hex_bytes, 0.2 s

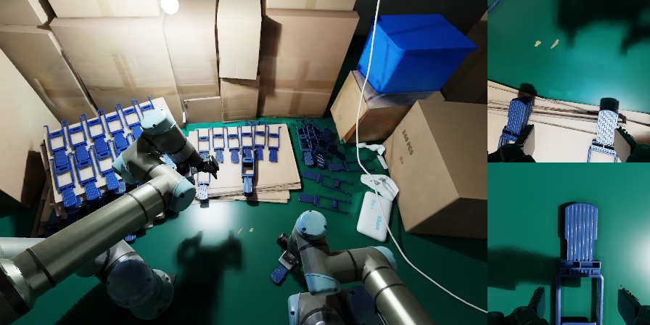R 189 946 250, 0 100 1, -74 -1 67, 72. L -122 786 471, 30 95 3, -94 30 -16, 77. Camera 992, 2 82 57, 100 -2 0

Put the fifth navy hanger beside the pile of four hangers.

7FC8078DE8008008002BF800800800800800800211
